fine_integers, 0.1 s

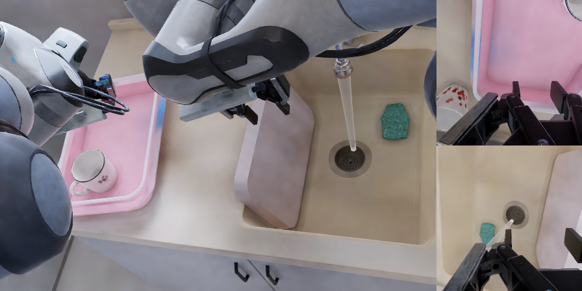R 522 31 146, -14 -29 -95, 24 92 -32, 65. L 686 370 145, 33 -3 -94, 2 100 -2, 42. Camera 7 -13 856, 55 17 -81, -16 -94 -31
52152,3101,14637,-4019,-29769,4772,6452,68631,37031,14538,243,28006,-338,4181

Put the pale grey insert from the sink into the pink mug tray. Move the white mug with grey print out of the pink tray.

54473,5031,12889,-4976,-29577,5095,6484,62590,38713,14692,1013,28440,-144,4154
